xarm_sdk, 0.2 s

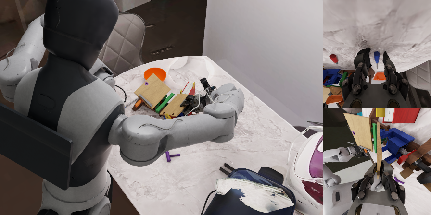R 491 -134 136, -5 83 -55, 5 -55 -83, 8. L 408 171 12, 22 -5 -97, 25 97 0, 32. Camera -613 -669 1398, 60 35 -72, 50 -87 0
right.set_servo_cartesian([490.9, -133.6, 135.9, -123.4, -0.9, 4.3])
right.set_gripper_position(53)
left.set_servo_cartesian([407.8, 170.6, 12.4, 180.0, 12.9, 165.6])
left.set_gripper_position(224)

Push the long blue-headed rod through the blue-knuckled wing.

right.set_servo_cartesian([490.8, -133.5, 135.7, -123.4, -0.9, 4.4])
right.set_gripper_position(0)
left.set_servo_cartesian([407.8, 170.6, 12.4, 180.0, 12.8, 165.6])
left.set_gripper_position(228)
